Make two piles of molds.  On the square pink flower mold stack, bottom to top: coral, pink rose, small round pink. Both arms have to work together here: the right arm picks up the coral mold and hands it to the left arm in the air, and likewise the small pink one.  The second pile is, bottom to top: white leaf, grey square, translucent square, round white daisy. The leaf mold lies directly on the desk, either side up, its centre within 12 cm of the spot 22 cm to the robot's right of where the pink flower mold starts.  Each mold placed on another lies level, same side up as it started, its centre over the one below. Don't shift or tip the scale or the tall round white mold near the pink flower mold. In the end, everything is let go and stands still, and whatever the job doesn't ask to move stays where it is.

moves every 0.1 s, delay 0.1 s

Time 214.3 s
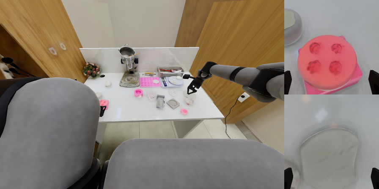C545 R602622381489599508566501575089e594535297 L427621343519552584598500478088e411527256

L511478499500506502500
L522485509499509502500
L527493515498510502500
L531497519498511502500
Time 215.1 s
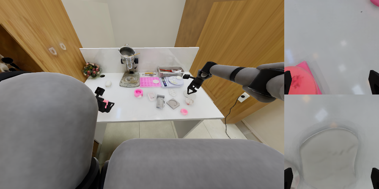C545 R602622381489599508566501575089e594535297 L446617350535560572589502455088e412526259

L534497520498511501500
L533496520498512501500
L532496520498512502500
L533496521498511502500
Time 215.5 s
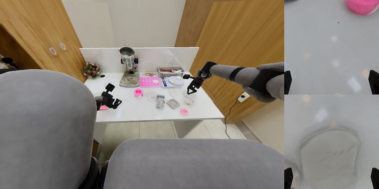C545 R602622381489599508566501575089e594535297 L458617356543565563581502442088e413530265

L534497520498511501500
L534497520498511501500
L534497520498511501500
L534496520498512501500
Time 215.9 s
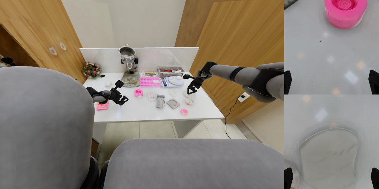C545 R602622381489599508566501575089e594535297 L470618363550569553572501431088e417534273

L534497521498512501500
L530499520499507501500
L526500518500504500500
L521501514
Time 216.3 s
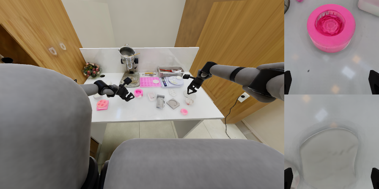C545 R602622381489599508566501575089e594535297 L482619369554571545564499423088e421539281

L511499510
L509499508
L508501509
L509501510
